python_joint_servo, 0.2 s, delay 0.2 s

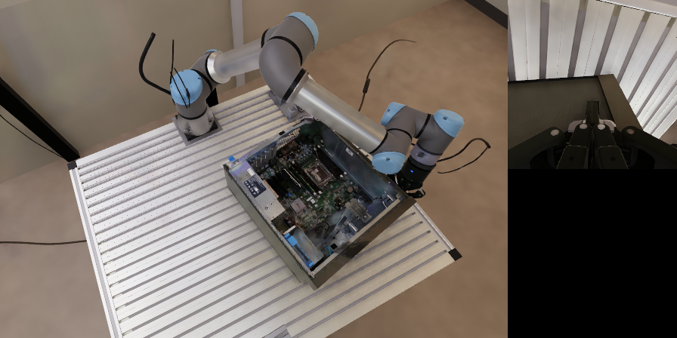R joints 122 -39 55 -109 -113 111, 685 449 86, 23 -31 -92, 97 18 18, 0. Camera 769 -145 997, -41 22 -89, 48 88 0
arm.servo_j([2.123, -0.672, 0.968, -1.906, -1.967, 1.944])
arm.gripper.move(0.000)

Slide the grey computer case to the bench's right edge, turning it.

arm.servo_j([2.076, -0.653, 0.933, -1.883, -1.969, 1.961])
